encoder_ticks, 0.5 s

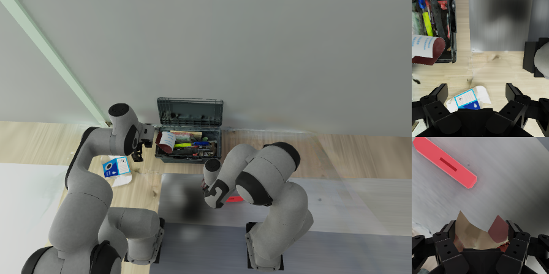R joints 37 17 8 -158 -7 171 145, 240 -37 81, -7 -3 -100, -66 75 2, 69. L joints 0 -41 1 -155 0 112 45, 320 303 396, -3 0 -100, -100 0 3, 85. Camera -99 -18 1357, 47 3 -88, 5 -100 -1
2472,2247,2135,251,1973,3994,3694,69,2049,1582,2055,288,2051,3323,2561,85

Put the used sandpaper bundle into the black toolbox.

2470,2241,2139,251,1975,3989,3683,29,2049,1582,2055,288,2051,3323,2561,85
